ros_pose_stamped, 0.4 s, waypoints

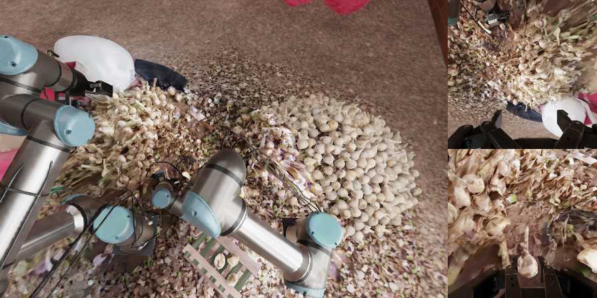R 284 284 35, 56 17 -81, 28 -96 0, 34. L 377 414 579, 50 1 -87, -2 100 0, 87. Camera -142 -22 1130, 50 1 -87, 2 -100 0
right_pose: {position: {x: 0.2840, y: 0.2840, z: 0.0349}, orientation: {x: -0.942, y: -0.137, z: -0.302, w: 0.045}}
right_gripper: {position: 0.0341}
left_pose: {position: {x: 0.3769, y: 0.4136, z: 0.5790}, orientation: {x: -0.009, y: 0.966, z: 0.003, w: 0.257}}
left_gripper: {position: 0.0874}

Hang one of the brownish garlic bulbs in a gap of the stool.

right_pose: {position: {x: 0.2877, y: 0.2803, z: 0.0764}, orientation: {x: -0.944, y: -0.135, z: -0.296, w: 0.047}}
right_gripper: {position: 0.0003}
left_pose: {position: {x: 0.3769, y: 0.4135, z: 0.5790}, orientation: {x: -0.009, y: 0.966, z: 0.003, w: 0.258}}
left_gripper: {position: 0.0875}
